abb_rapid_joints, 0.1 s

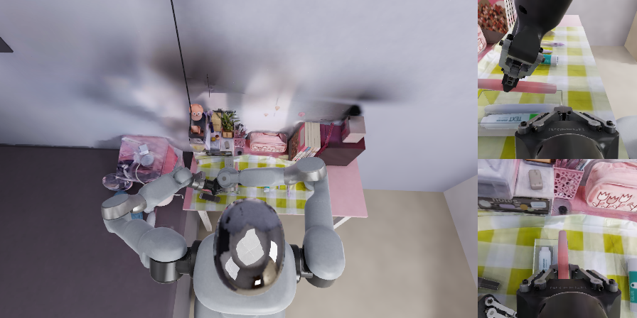R joints 5 85 -79 85 132 0 75, 504 51 78, 49 -10 -87, 2 -99 13, 18. L joints 28 -39 47 -78 -35 -8 45, 414 70 41, 2 -82 -57, -100 -3 0, 1. Camera -94 15 1361, 47 2 -88, 4 -100 0
T_ROB_R: MoveAbsJ [4.8,84.8,-78.7,84.6,131.8,-0.1,75.0], vmax, fine, tool0;
T_ROB_R: g_MoveTo 18.0;
T_ROB_L: MoveAbsJ [27.7,-38.8,47.3,-77.8,-35.2,-8.0,44.8], vmax, fine, tool0;
T_ROB_L: g_MoveTo 1.5;

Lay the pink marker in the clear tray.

T_ROB_R: MoveAbsJ [3.5,85.9,-80.1,82.8,130.4,0.1,73.8], vmax, fine, tool0;
T_ROB_R: g_MoveTo 0.0;
T_ROB_L: MoveAbsJ [27.8,-38.7,47.4,-77.9,-35.0,-7.8,44.6], vmax, fine, tool0;
T_ROB_L: g_MoveTo 0.0;
